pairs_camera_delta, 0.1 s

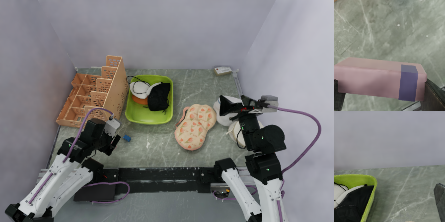R 244 -49 658, -15 -93 33, 95 -4 30, 90. L -279 154 866, 21 -3 98, 82 54 -16, 64. Camera 957, 4 -52 -85

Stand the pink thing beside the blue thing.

R: position x=+0 y=+0 z=+0 rotation rx=+0.1 ry=+0.0 rz=+0.0 grip=+1 | L: position x=+16 y=+5 z=+23 rotation rx=+1.5 ry=-1.6 rz=-6.5 grip=-4
